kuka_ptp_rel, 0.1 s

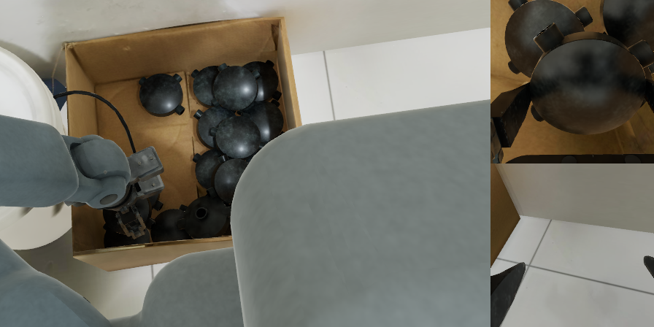R joints -120 48 42 113 33 -1 -6, 309 -335 237, 79 21 -57, 26 -97 1, 101. L joints -19 -46 119 -104 -70 33 -8, 262 264 99, -1 3 -100, -95 -32 0, 89. Camera 36 73 1245, 24 -3 -97, -14 -99 0

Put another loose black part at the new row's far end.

L: PTP_REL {A1 -0.11, A2 -0.13, A3 0.18, A4 0.00, A5 -0.15, A6 -0.14, A7 -0.05}
L: GRIP(72.1)
